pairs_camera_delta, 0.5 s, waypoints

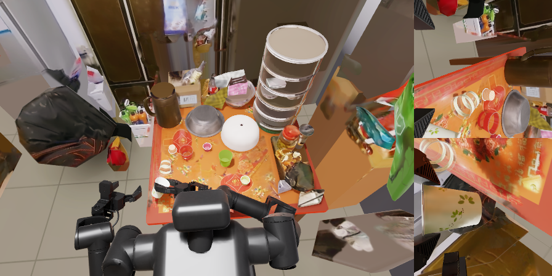R -227 223 1191, -81 -14 57, -59 9 -81, 73. L -371 224 1180, 18 -32 93, 98 16 -14, 108. Camera 1224, -2 -57 -82

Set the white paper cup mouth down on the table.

R: position x=+26 y=-45 z=+25 rotation rx=-28.4 ry=-15.9 rz=+17.4 grip=-1 | L: position x=+0 y=-1 z=+0 rotation rx=+0.1 ry=+0.1 rz=-0.1 grip=-2
